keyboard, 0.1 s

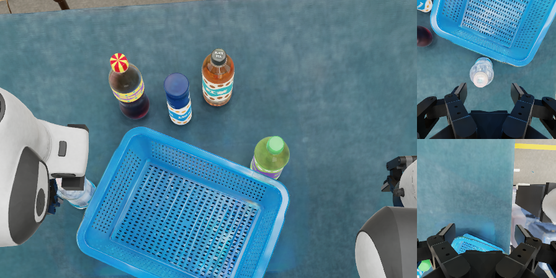R 278 777 120, 1 100 -4, 5 -4 -100, 85. L -252 846 196, 0 100 1, -2 1 -100, 64. Camera 1081, 0 95 30, 100 0 0

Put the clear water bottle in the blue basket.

L> a1 f2 w2
